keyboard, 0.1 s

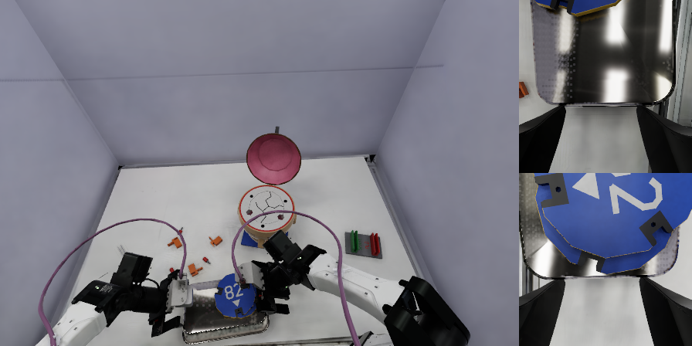R 1 803 217, -61 78 -16, -15 9 98, 80. L -234 793 186, 69 72 8, 13 -1 -99, 80. Camera 878, -2 76 65, 100 2 0

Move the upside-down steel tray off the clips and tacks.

R> d4 f5 s2 L> d5 f5 e1
